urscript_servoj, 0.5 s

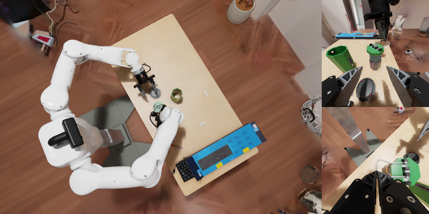R joints 18 -71 -43 -76 44 -16 67, 413 -58 145, -30 19 -94, 64 77 -5, 3. L joints 23 -33 1 -81 -55 -6 -53, 445 106 136, 8 -86 -50, -100 -9 -1, 60. Camera 388 -162 1407, 6 12 -99, 90 -43 0
servoj([0.3211, -1.2343, -0.7530, -1.3204, 0.7754, -0.2758, 1.1755]) # right
rq_move(246) # right
servoj([0.4087, -0.5761, 0.0164, -1.4082, -0.9559, -0.1034, -0.9194]) # left
rq_move(71) # left

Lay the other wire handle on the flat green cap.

rq_move(200) # right
servoj([0.4079, -0.5748, 0.0174, -1.4053, -0.9533, -0.1038, -0.9215]) # left
rq_move(194) # left
